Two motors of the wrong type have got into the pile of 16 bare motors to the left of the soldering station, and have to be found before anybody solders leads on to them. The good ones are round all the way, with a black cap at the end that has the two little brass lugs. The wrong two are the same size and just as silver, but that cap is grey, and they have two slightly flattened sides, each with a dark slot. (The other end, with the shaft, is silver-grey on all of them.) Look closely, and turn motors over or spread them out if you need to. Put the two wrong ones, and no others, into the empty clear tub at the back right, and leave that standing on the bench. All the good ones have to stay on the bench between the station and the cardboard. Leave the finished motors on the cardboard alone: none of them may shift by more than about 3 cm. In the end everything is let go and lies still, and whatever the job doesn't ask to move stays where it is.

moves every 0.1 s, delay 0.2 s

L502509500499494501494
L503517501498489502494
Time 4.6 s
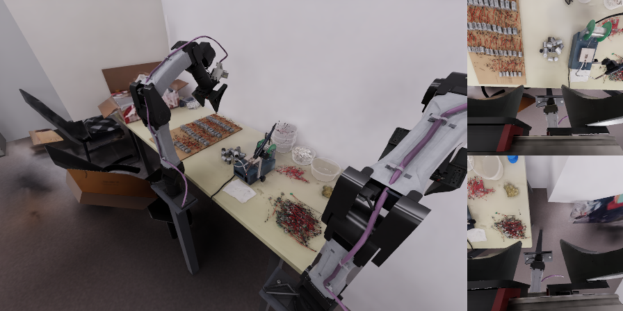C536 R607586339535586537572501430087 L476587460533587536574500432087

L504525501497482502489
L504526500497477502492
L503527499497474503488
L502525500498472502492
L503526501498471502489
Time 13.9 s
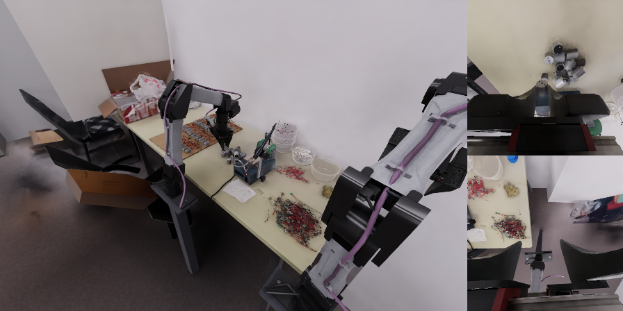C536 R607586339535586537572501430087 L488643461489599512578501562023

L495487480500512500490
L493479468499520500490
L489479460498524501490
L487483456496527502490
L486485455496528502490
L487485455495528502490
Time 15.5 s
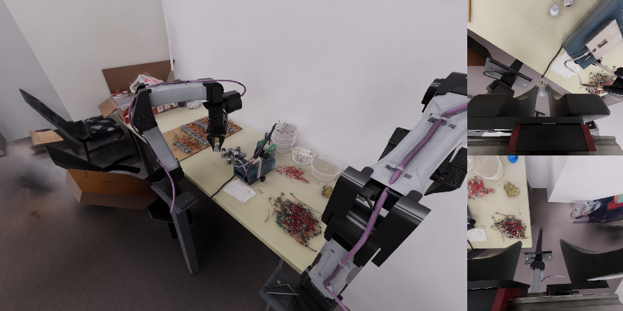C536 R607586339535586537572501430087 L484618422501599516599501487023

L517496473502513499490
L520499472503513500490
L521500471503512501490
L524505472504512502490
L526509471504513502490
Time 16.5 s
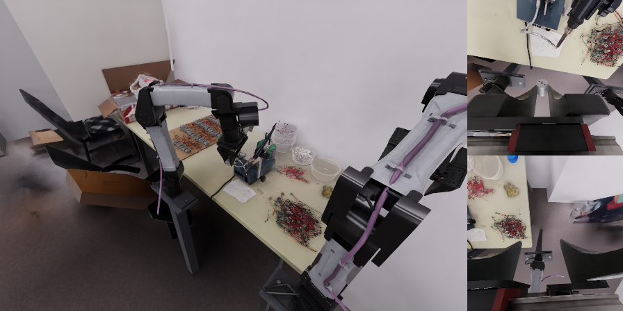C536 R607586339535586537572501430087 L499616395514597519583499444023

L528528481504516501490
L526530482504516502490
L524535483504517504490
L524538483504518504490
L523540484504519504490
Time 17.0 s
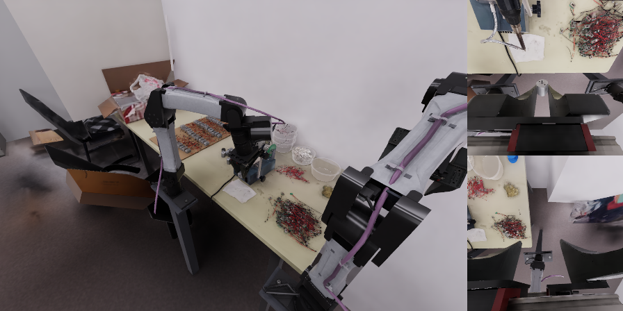C536 R607586339535586537572501430087 L511623385522596517571496429024

L520543485504519505490
L518546485504519506490
L516548485504518507490
L510553489502516509490
L506554494500513510490
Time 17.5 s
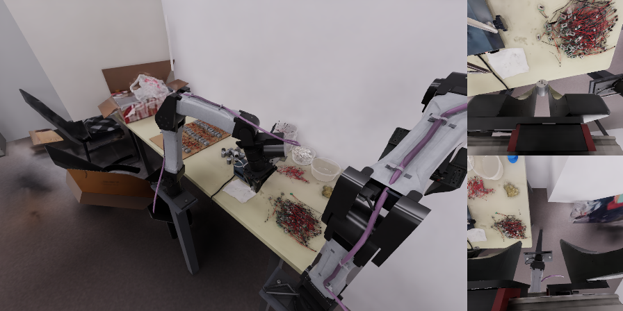C536 R607586339535586537572501430087 L523634378529595514554496416023

L501553497499511511490
L494545499499508511490
L490542501499506511490
L490538504499503511490
L490538505498502511490
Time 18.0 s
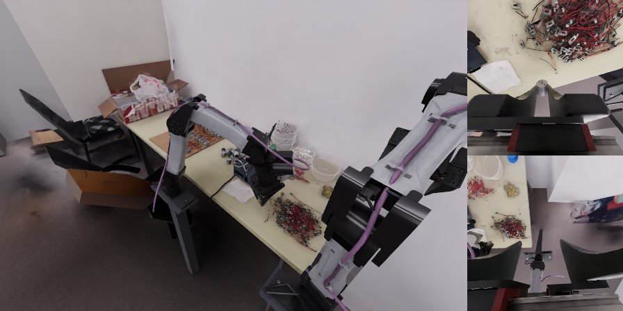C536 R607586339535586537572501430087 L529646374527596510542498409023

L489537507498501511490
L489534506498501509490
L489532505499501509490
L489531505499501509490
L489531505499501509490
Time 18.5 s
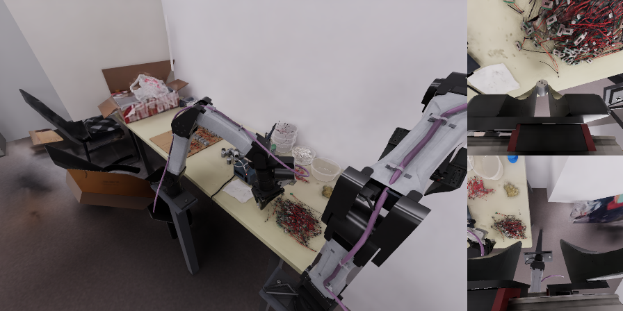C536 R607586339535586537572501430087 L529652375523597508540499409023

L489531506499501509490
L488529505499501509490
L488527505499501508490
L488524504499500507490
L489522504499500507490
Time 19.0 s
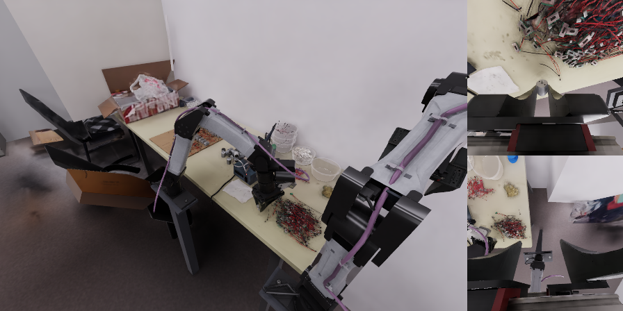C536 R607586339535586537572501430087 L529656375520598508540499408023

L489521504499500507490
L489521504499500507490
L490518504500500506490
L494511502500501504490
L498504500
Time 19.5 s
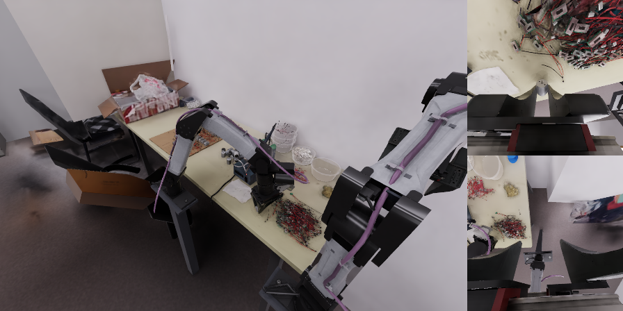C536 R607586339535586537572501430087 L527659376516598507540500408023

hold
hold
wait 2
L500500501500499500516
L500500501500499500516
L500500500500500500514
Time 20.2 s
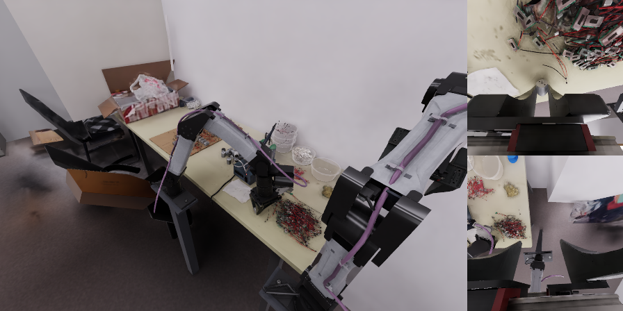C536 R607586339535586537572501430087 L526661376514599507539501408024

hold
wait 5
R489508505499501501494 L500485499
R478516509498503502494 L501470498
R477516510498504502500 L504464497
R475514508499507500491 L512453496499499492500
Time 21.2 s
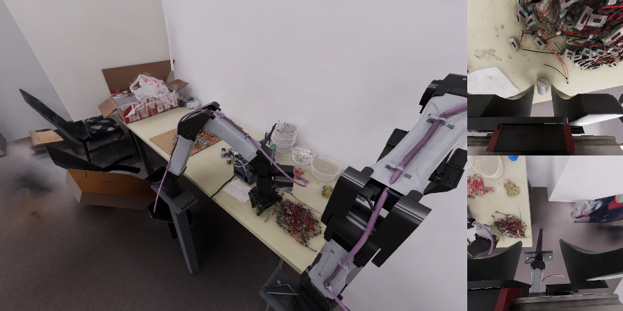C536 R605588341533587536573501431083 L524661377511599508539503408038

R474515509499509500491 L508446498499498491500
R470519510499510501495 L504437501499497490500
R481512506500509500500 L510447500499497489500
R482512506500510500492 L502452505500495487500
R479514508500510500492 L490458512502493488500
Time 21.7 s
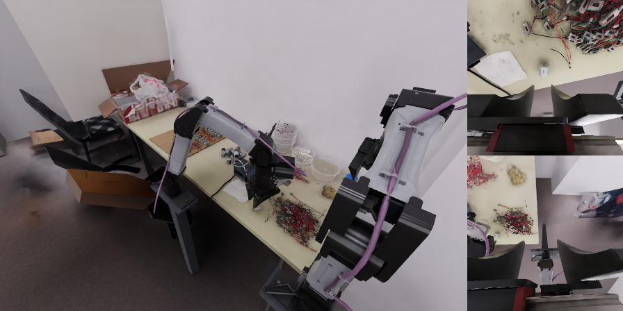C536 R593597346529590532571501430073 L521649377508599508540504408038

R472519511499509501495 L479456519504491489500
R481513508500509500500 L483465517504492491500
R482513508500510500492 L482470520504491492500
R480514510500510500493 L477473523505490493500
R473519512500510500500 L472469526506489492500
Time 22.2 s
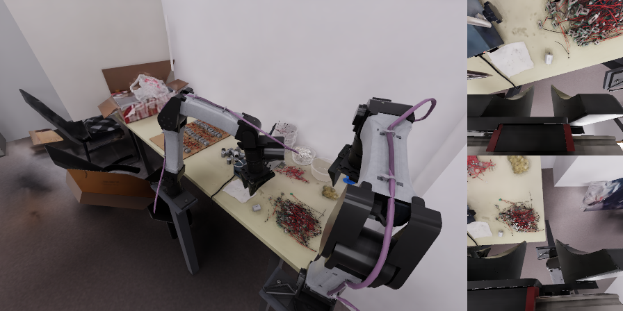C536 R582604350528592526568500426063 L517636380518598509545500411038

R482513509501509500500 L481471521505491491500
R482515509500510500494 L481474524504491492500
R480517511500510500494 L476479529504490494500
R473522514499509501500 L470478533505488495500
R482518511499509501500 L479480525504491495500
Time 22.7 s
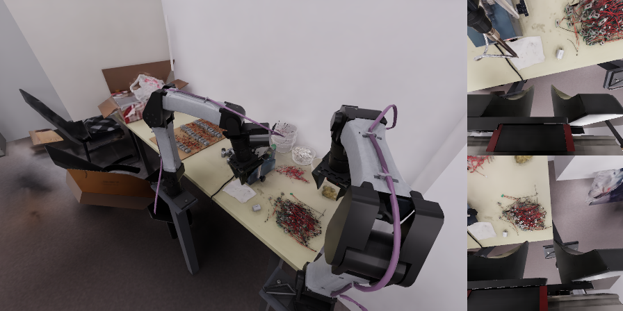C536 R572611354527593523563500423054 L508628388523596514553500415038

R482518511499509501495 L480484527503491495500
R479520513499509501495 L477489532502490498500
R473524515498509501500 L471489537502489499500
R481519511499508501500 L479489527502493498500
R481519511499509501500 L479493527501494499500
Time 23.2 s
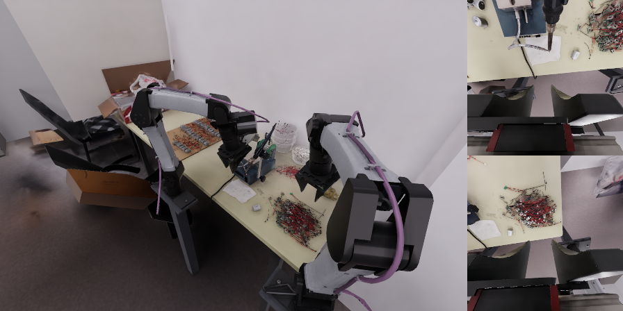C536 R561618359525595518560500420048 L498624399522596519564501424038

R478519513500509501500 L478497531500493500500
R472524515499508501500 L473498536499492502500
R480520510498508500500 L479496524499496501500
R480519510499508501500 L485499525499496501506
R478520513499508501500 L488502530498494501506
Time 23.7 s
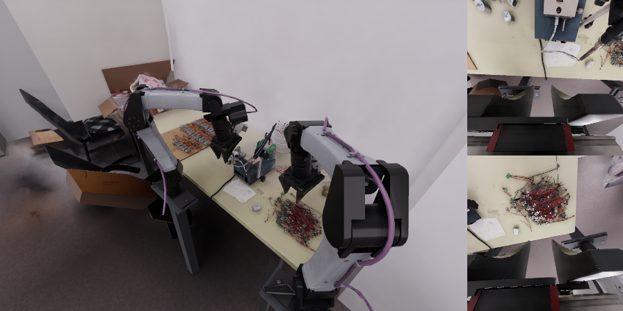C536 R550626363523596514555499416048 L490623413518596522575502434038

R472525515499508502500 L488504538498490502500
R479520511499507502500 L493503527498494501500
R477519511499508502500 L500506526499494502500
R474520512499507503500 L506507530499492501500
R467525515499507504500 L508508539499489502500
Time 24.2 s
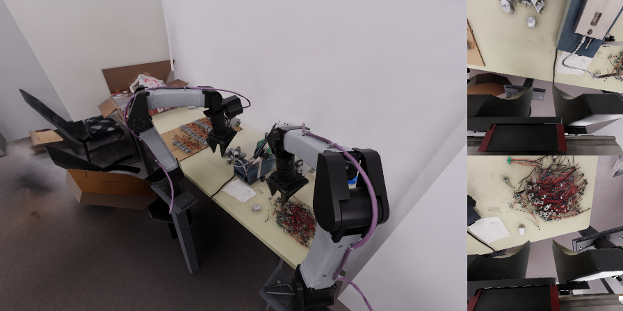C536 R541634368522597510550498413048 L486625426511597522583503445044

R475517512500506504500 L508501529500492501500
R474515513500507504500 L515498530502492499500
R471516516500507504500 L521497534503490498500
R464520520500507505500 L524501541503487499500
R472513518502506504500 L518500531503489499500
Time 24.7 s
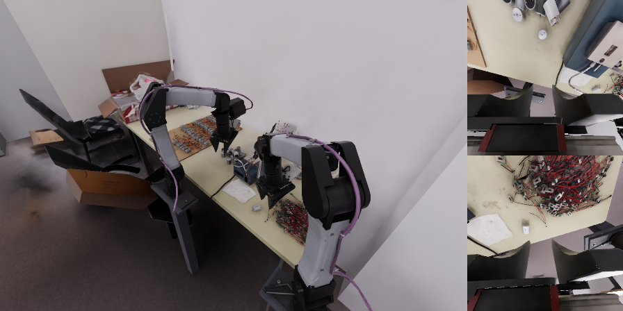C536 R532643371520598505545496411048 L488631437503598519589506455044

R483503514503505504500 L518499532504488499500
R491496512504504503500 L521498536504486500500
R493495512504503502500 L524502543504484501500
R494495511503502502500 L517501532504487501500
R495496511503502501500 L516500532504487501500
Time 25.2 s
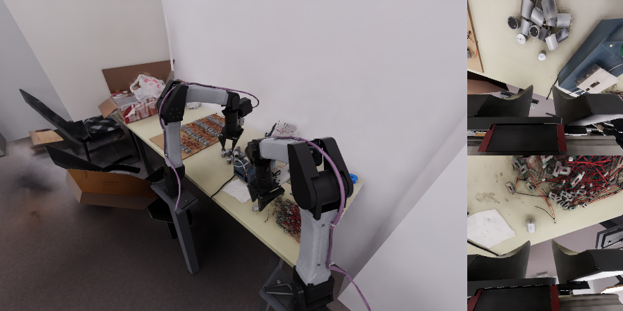C536 R525649373518598502541495409048 L496636449498598517594508468044

R495496510503501501500 L519499536504486501500
R496498506 L521502542504484501500
R497499504 L514502532504487502500
R498500502 L512500528504488501500
L512496526504489501500
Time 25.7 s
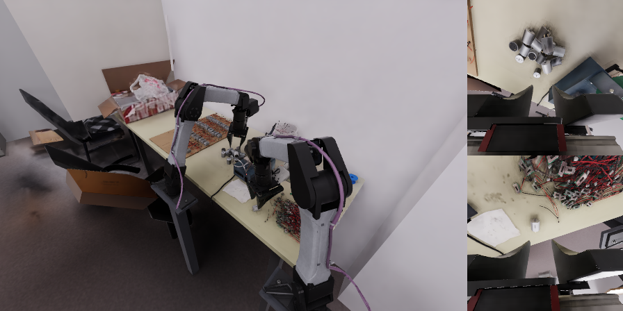C536 R524648375517599505540498408048 L503641461492598516598511483044

L512497527504490500500
L509498523504491501500
L507497519504492501500
L507495518504493501500
L506495517504494500500
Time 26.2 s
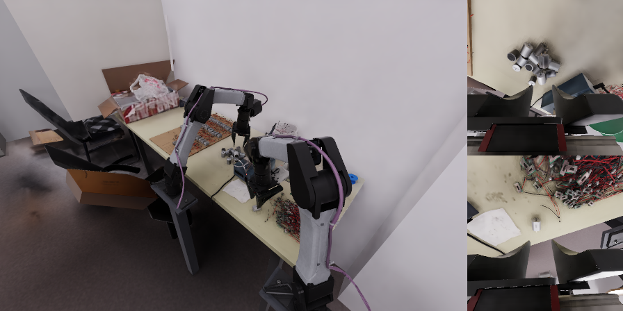C536 R524648375516599505540498408048 L508643468488598514599513493044

L505496517504494500500
L503496516503494501500
L504496515503494501500
L503496513504495501500
L502495511504496500500
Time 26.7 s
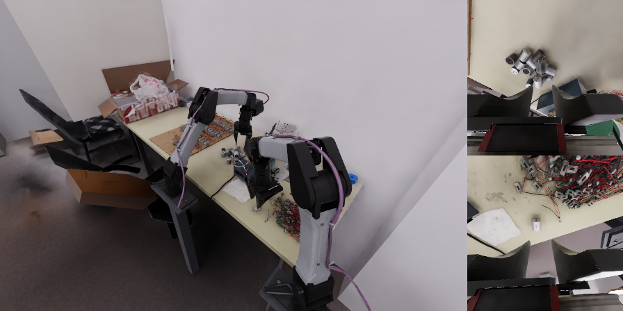C536 R524648375516599505540498408048 L510644471486598513599514498044

L500493509504497500500
L500492509504498500500
L500493508504498500500
L500493508504498500500
L499494507503498500500
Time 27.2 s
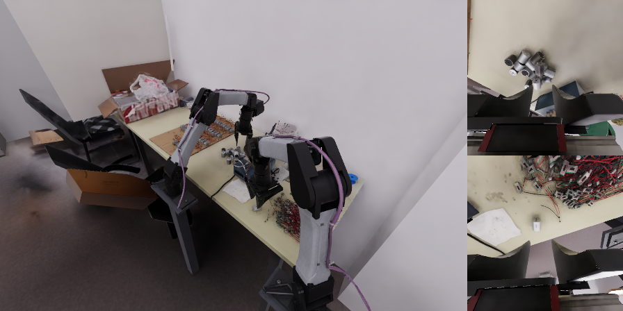C536 R524648375516599505540498408048 L511645472486598513599514500044

L499496505
L500498502
hold
hold
hold
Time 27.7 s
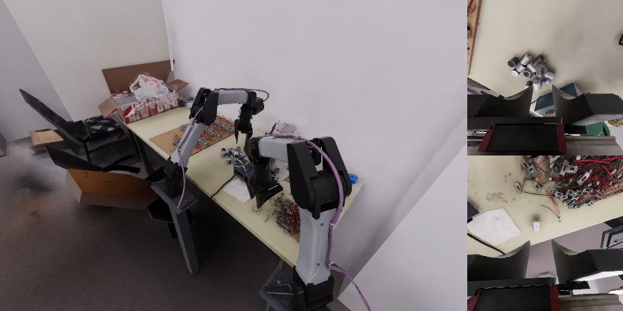C536 R524648375516599505540498408048 L511643474486598516599514502044

L495507499
L491513499
L486516498
L487512498
L492505500
L496503500
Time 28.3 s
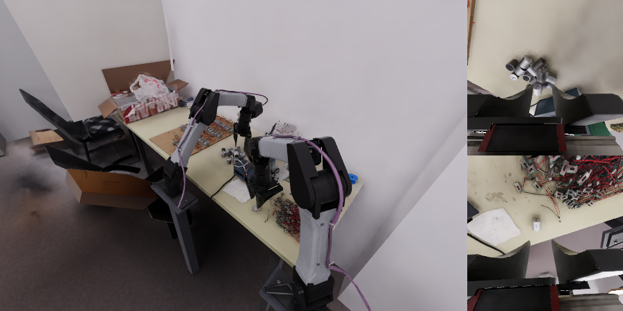C536 R524648375516599505540498408048 L509649475484598515599515504044

L496503499
L495504499
L495506500
L495507500
L495506499
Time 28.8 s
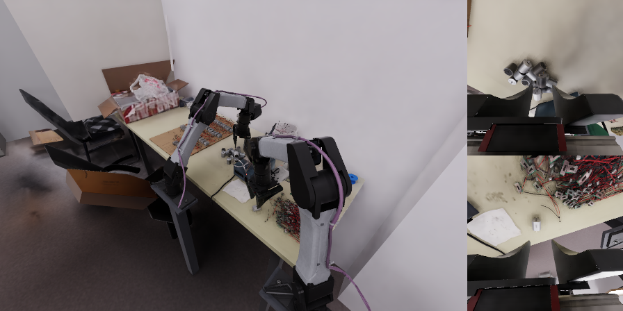C536 R524648375516599505540498408048 L509651476485598516599514504044

L494506497499502502500
L494505496498502502500
L494505496498502502500
L494505496498502501500
L495505496
L495504496
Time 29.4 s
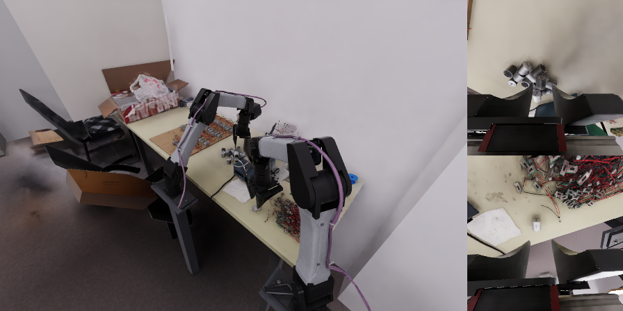C536 R524648375516599505540498408048 L508652477486598516599514504044

L498500498
hold
L501497500
L501497500
L501497500
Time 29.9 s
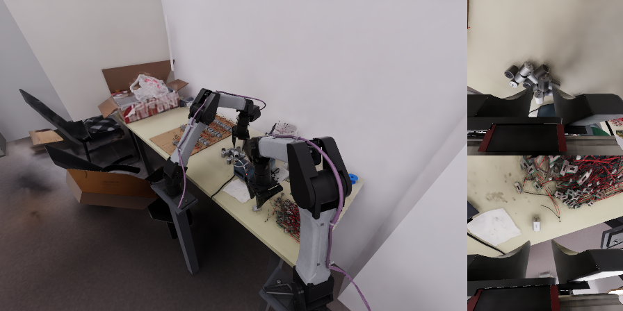C536 R524648375516599505540498408048 L507654476484598515599516502044

L501497499
L501497500
L502496500
L502496500
L502496500
L502496500
L501496500
L501497500
L501498500
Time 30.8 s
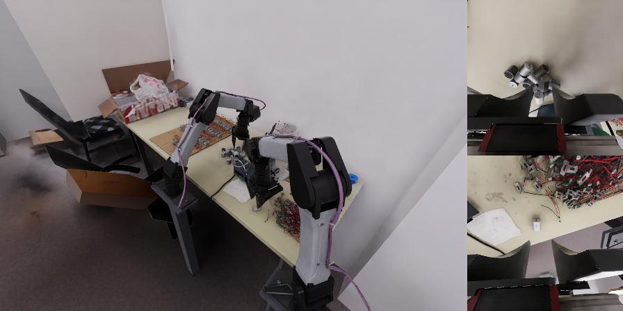C536 R524648375516599505540498408048 L507654476485598514599515502044

hold
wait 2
R501508504500503500500 L499508500
R502516507500507500500 L498515500
R504523506499506500500 L497514499
R506525501498505500500 L497508499
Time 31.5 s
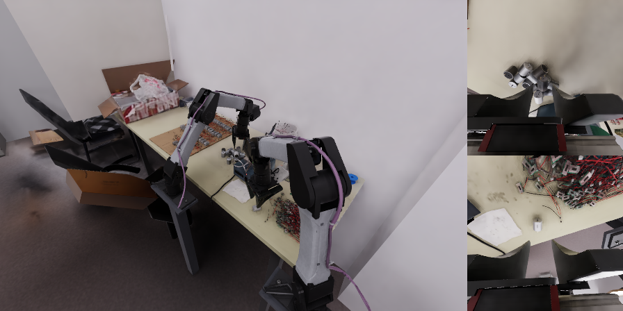C536 R523648377516598506540499408048 L507654476486598516599514502044

R507523495497504499500 L499504501
R508522492496504499500 L499504501
R509520493497504499500 L499504501
R509518493497503499500 L499504501
R510516492497503499500 L499504501
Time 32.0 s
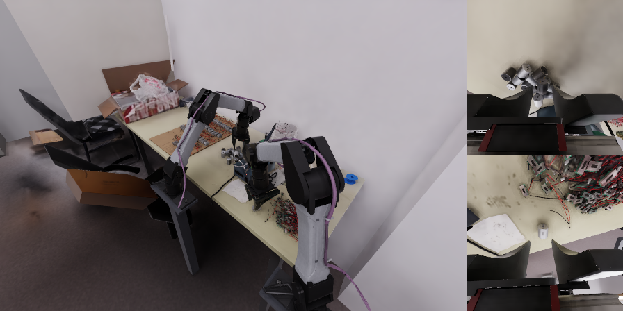C536 R522655379516598508538501408048 L507656476486598516599514502044

R510516493497503499500 L499504501
R510514493496503499500 L499504501
R509512495496503499500 L500504501
R507509497497503499500 L500504501
R506507497497503499500 L500504501
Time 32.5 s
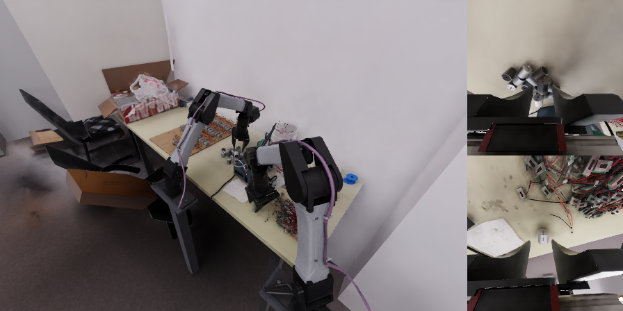C536 R523659380516598507538501407048 L507656476486598516599514503044

R506505498498502500500 L501504501
R506503499 L501504501
R506502499 L501503501
R505502499 L500502500
R505502499
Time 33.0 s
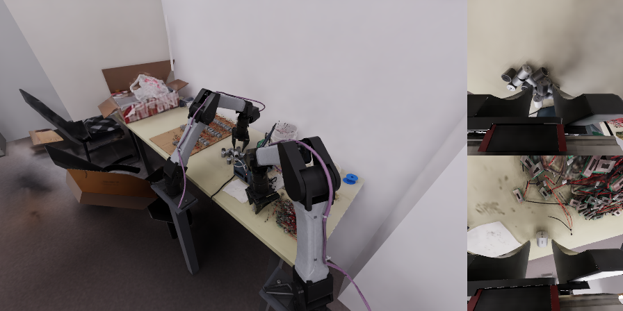C536 R523661379516599506537499407048 L507656476486598515599514503044

R504502498
R503502498
R501502498
R500502497
R500502497
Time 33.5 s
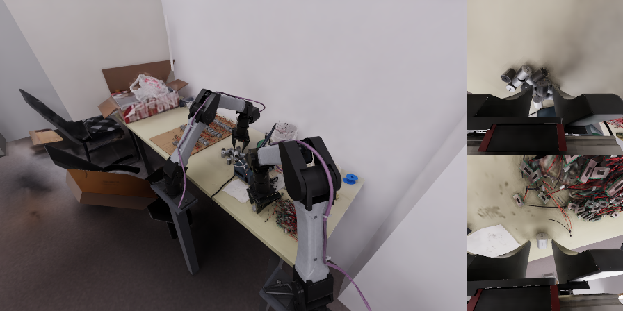C536 R525661380516599505536499407048 L507657476486598515599514503044

R500502497
R500502497
R500501498
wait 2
R500500499500501499460 L500500500500500500460
R500500500500501499460 L500500500500500501460
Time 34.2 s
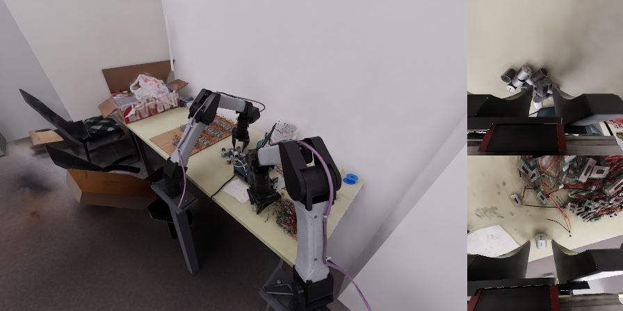C536 R525661379516599505536499407048 L507657476486598515599514502044

R500500500500501500472 L500500500500500501477
R500500500500500500478 L500501501501500500478
R500500500500500500478 L500501501501500500478
R500500500500500500478
hold
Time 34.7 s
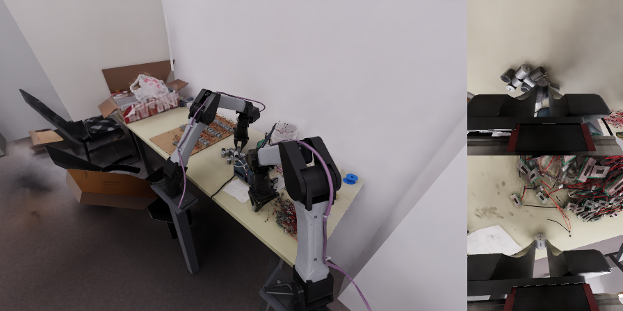C536 R525661379516599505536499407023 L507656476486598515599514502024

hold
R499493499 L500494498
R498485499 L501488497
R504473496501500498490 L503475497
R510462496504500498490 L504463499501500497490
R521450498509500497490 L507450503503500493490
R532442497511499495490 L507441502503501490490
R528455499510499495490 L508451502504501490490
R517474501507498495490 L508462502504501490490
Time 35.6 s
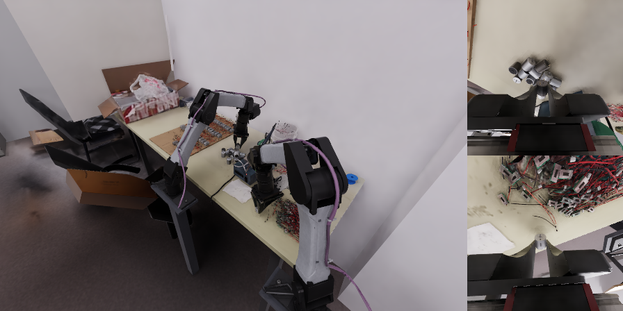C536 R528654373518598500534494406023 L506649475483598512599517502024

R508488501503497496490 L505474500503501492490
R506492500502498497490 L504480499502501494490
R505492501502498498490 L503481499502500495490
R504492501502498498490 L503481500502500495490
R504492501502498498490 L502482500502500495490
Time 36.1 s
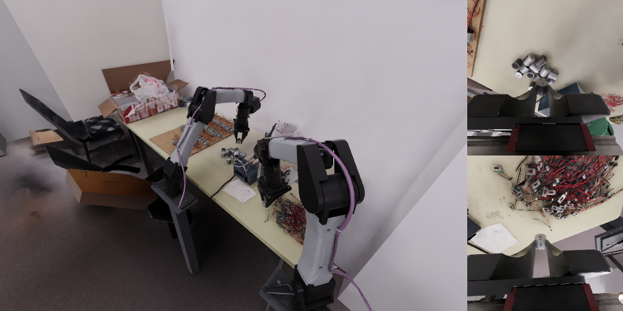C536 R533647373521598505534498406023 L508643475488598514599512501024

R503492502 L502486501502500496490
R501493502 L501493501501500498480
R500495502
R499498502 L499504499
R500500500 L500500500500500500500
